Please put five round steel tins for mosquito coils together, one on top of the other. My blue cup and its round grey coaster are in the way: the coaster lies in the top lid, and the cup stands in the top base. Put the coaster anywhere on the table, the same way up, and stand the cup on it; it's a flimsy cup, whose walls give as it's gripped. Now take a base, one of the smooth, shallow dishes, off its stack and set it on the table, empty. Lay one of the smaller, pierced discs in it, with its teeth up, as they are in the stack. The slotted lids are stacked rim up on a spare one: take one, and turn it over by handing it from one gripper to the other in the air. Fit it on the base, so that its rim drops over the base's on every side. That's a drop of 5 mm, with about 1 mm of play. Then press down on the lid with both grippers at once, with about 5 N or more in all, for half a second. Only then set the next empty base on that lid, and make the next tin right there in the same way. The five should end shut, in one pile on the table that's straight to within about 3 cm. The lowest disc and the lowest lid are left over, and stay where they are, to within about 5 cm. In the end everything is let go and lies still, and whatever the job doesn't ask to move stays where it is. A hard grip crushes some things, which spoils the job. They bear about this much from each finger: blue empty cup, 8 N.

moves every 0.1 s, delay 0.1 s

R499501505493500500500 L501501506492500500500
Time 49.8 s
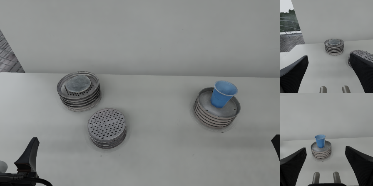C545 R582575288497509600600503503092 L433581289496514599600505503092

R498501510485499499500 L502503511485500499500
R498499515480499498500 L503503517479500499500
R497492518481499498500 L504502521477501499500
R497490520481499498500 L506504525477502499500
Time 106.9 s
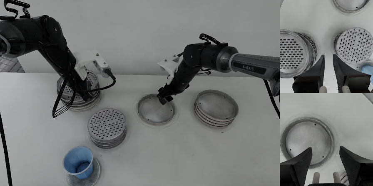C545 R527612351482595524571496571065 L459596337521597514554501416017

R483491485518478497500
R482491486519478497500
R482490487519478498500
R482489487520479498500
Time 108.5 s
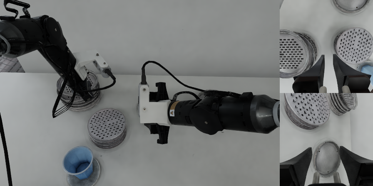C545 R505602324451568555492434575065 L459596337521597514554501416017

R477485486524483502500
R477484485525482502500
R476484484526483502500
R476483484525484503500
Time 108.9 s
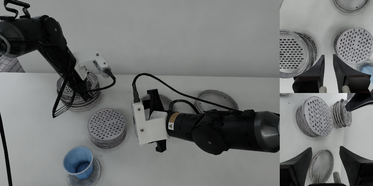C545 R499600318441557557479421557065 L459596337521597514554501416017

R479483486523486504500
R482485489519489504500
R487487495514493505500
R488489496513493504500
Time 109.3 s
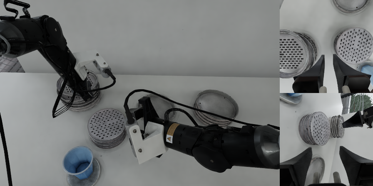C545 R494597313433548557472413540065 L459596337521597514554501416017

R489490496512494504500
R489490495512494504500
R489491495512494504500
R489492495512494504500
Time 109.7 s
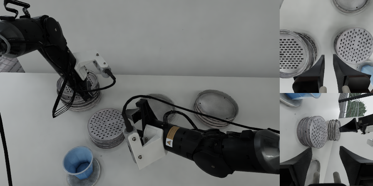C545 R493595311430543557471410532065 L459596337521597514554501416017

R489492495511494504500
R490493497510495504500
R491494498508496504500
R493495500506497504500
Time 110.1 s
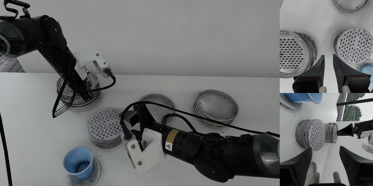C545 R491594310428540557470408526065 L459596337521597514554501416017

R494496501505498504500
R495496501505498504500
R494496501505498504500
R495495501505498504500
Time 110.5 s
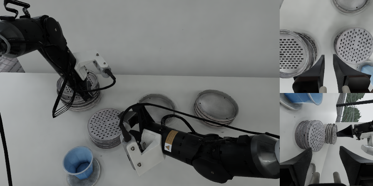C545 R490595310426538556470407524065 L459596337521597514554501416017

R496494501504499503500
R498494501503500502500
R499496500
R500498501
